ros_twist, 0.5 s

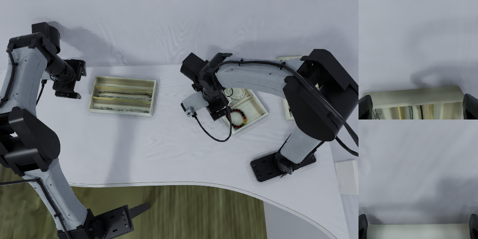R 264 -165 19, 2 -4 -100, 99 17 1, 97. L 468 244 62, 4 -2 -100, 89 -45 5, 83. Camera 32 -5 749, 28 -5 -96, -33 -94 -5

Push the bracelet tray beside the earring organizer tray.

right_twist: {linear: {x: -0.001, y: -0.116, z: -0.001}, angular: {x: -0.01, y: -0.03, z: -0.23}}
right_gripper: {position: 0.098}
left_twist: {linear: {x: 0.000, y: 0.000, z: 0.000}, angular: {x: 0.00, y: 0.00, z: 0.00}}
left_gripper: {position: 0.082}
